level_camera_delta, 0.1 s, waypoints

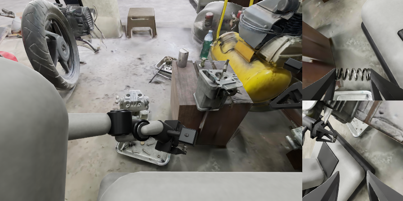R 372 343 298, -77 64 1, 57 68 45, 37. L 111 476 232, 73 68 -8, -36 29 -89, 46. Base. Camera 723, 0 73 68, 100 1 0

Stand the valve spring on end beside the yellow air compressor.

R490515471493499506501 L536486486499503487490 B500500501
